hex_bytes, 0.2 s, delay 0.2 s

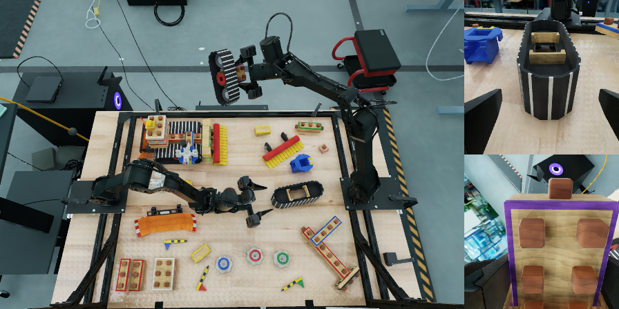R 14 778 697, -79 51 35, 19 73 -65, 63. L 129 964 286, 94 27 20, 21 1 -98, 79. Camera 1016, 0 90 43, 100 0 0

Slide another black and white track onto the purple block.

800800800800800800B958137F48FB7FB8067F7000
